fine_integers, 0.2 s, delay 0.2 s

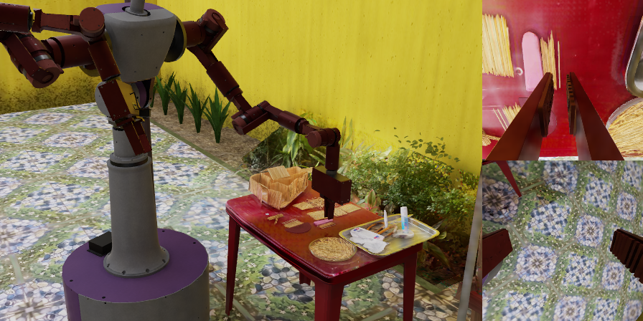R 509 -404 477, 48 1 -88, 56 -77 29, 92. L 645 336 50, 0 0 -100, 91 -41 0, 11. Base. Camera 1403 -1231 881, -55 76 -34, 81 59 0
50928,-40362,47668,27350,9801,7000,9200,64482,33648,5034,-26370,-16986,-23,1128,0,0,0

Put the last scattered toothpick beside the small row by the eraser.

50937,-40367,47665,27363,9798,6994,9200,61877,33569,13531,-26340,-17152,44,996,-10,3,-1
